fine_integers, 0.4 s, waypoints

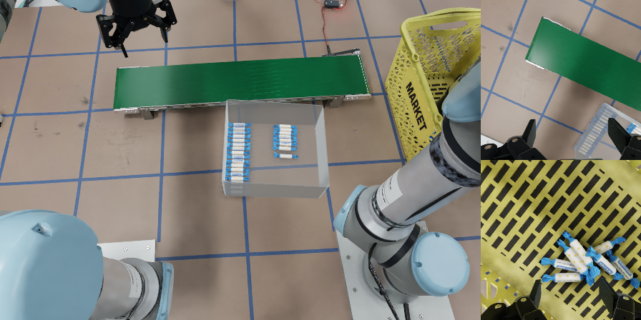R 391 -560 36, 1 0 -100, -76 -66 -1, 74. L 477 199 342, -1 5 -100, 43 -90 -5, 89. Camera -38 20 897, 39 -2 -92, -6 -100 -1
39080,-55971,3605,-28514,13014,-75,7391,47659,19945,34242,-30180,-6748,44,8891

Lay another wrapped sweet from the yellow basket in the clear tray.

39083,-55962,1066,-28508,13010,-41,7393,47659,19946,34243,-30180,-6749,44,8900
